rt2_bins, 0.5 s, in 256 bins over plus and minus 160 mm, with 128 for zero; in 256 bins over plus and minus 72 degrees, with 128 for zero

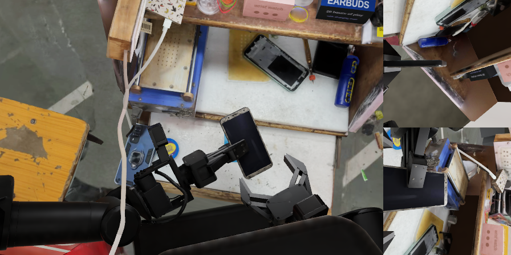R 208 -125 173, 89 28 -35, 31 -95 2, 98. L 255 -90 164, 31 -95 0, -38 -12 92, 8. Camera 152 31 864, 23 -4 -97, -16 -99 0

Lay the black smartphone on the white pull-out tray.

0 128 128 128 128 128 128 21 128 128 129 122 144 128 255
